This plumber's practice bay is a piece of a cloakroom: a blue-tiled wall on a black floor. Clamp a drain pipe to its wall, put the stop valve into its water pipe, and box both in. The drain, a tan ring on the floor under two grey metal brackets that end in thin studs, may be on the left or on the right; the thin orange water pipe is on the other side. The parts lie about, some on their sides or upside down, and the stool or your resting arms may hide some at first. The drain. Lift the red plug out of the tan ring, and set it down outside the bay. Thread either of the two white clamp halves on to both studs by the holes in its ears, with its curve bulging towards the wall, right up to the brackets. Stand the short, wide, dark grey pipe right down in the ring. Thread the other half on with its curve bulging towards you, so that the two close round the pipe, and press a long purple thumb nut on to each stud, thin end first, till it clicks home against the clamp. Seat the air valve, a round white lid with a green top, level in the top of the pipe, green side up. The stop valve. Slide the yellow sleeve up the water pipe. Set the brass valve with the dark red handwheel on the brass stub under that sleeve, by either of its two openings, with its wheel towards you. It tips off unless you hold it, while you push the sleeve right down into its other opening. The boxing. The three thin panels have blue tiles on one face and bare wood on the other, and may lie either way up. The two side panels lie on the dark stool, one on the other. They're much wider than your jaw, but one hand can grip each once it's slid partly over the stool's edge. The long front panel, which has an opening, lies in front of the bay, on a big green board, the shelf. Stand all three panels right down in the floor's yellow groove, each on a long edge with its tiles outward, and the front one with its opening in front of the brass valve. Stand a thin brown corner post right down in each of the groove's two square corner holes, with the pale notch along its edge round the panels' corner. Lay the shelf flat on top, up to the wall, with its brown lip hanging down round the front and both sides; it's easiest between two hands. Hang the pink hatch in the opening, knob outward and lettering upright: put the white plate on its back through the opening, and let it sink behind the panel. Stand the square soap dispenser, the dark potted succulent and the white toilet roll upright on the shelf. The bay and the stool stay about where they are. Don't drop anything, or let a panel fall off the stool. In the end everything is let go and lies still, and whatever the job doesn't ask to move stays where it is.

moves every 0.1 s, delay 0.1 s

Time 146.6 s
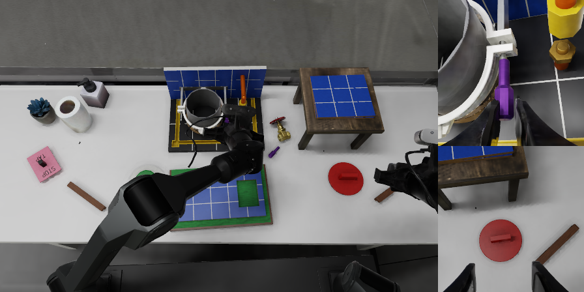C566 R590642301509580560599499486036 L503692351480569569597526502013

L499503500
L500503500
L500503500
L499503500
L500502500
L499502500
L499502500
L499502499
L499502499
L499502499
L499502499
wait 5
L500501494
L501501489
L501501488
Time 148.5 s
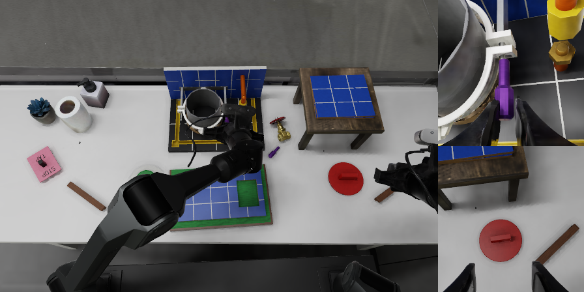C566 R590642301509580560599499486036 L503692351481569569597525502013

L499502486
L499503486
L499504485
L500504486
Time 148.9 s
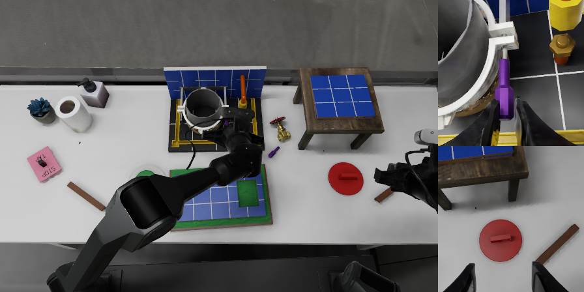C566 R590642301509580560599499486036 L503692349481569570597524502013

L500505485
L502505485
L506501488
L508492495
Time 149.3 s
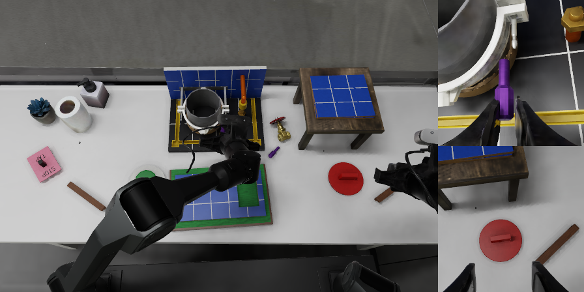C566 R590642301509580560599499486036 L500696345478571567596527503013

L508489498503501498490
L508489499503501498490
L508489499503501498490
L509488499503501498490
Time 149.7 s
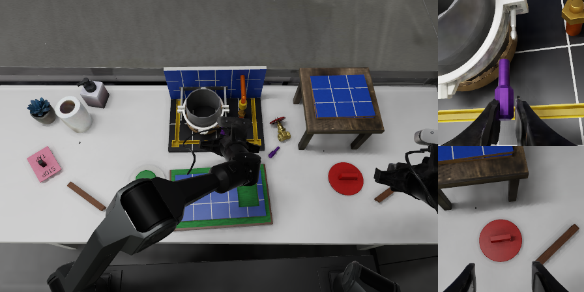C566 R590642301509580560599499486036 L500697344478571567596527504013

L508488500503501499490
L506489501
L502491502
L500494502
